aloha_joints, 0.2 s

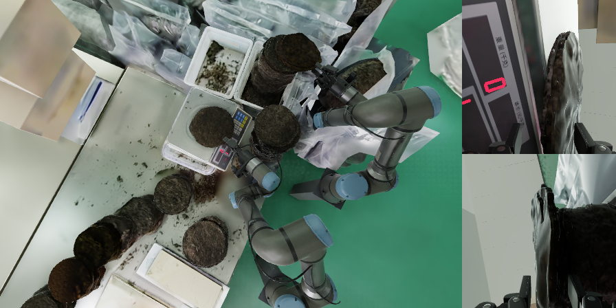R joints -137 -124 -131 72 123 100, 394 -700 277, 96 -27 -7, -1 21 -98, 39. L joints -126 -134 -105 37 108 -99, 589 -203 174, 90 -25 -36, 35 -8 93, 53. Camera 436 23 1415, 8 -15 -99, -86 -50 0
[-2.204, -2.344, -1.838, 0.638, 1.886, -1.728, 0.61, -2.387, -2.159, -2.291, 1.254, 2.140, 1.740, 0.45]

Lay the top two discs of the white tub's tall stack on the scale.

[-2.193, -2.363, -1.794, 0.613, 1.875, -1.724, 0.60, -2.365, -2.167, -2.260, 1.231, 2.117, 1.742, 0.45]
